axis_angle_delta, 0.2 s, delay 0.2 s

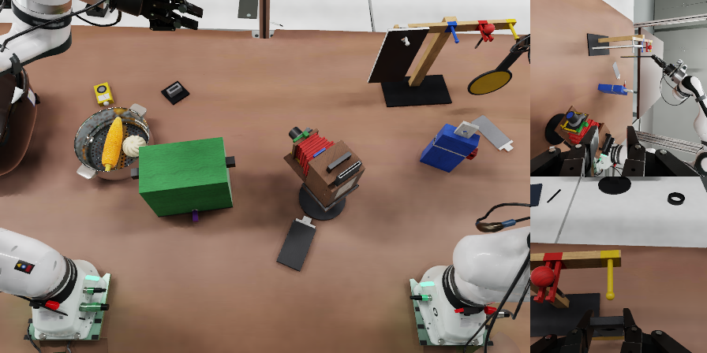R 645 -745 324, 63 6 -77, 9 -100 -1, 35. L 518 158 502, 0 -91 -42, 1 -42 91, 33. Camera -151 -7 1105, 42 0 -91, 2 -100 1

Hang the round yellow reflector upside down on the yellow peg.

right position: 0.4 -0.1 0.0; rotation: -0.93 -0.25 0.28 0.7; gripper: 0.0
left position: 0.0 0.0 0.0; gripper: 3.4
